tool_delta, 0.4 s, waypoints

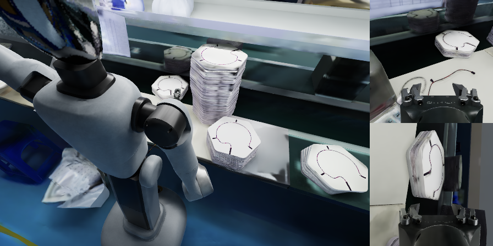R -40 724 873, 9 37 92, 4 -93 37, 71. L -518 633 859, 56 62 54, 71 -2 -71, 69. Camera 833, 0 75 66, 100 0 0

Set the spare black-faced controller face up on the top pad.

R499499500500500500499 L433443415506498499523
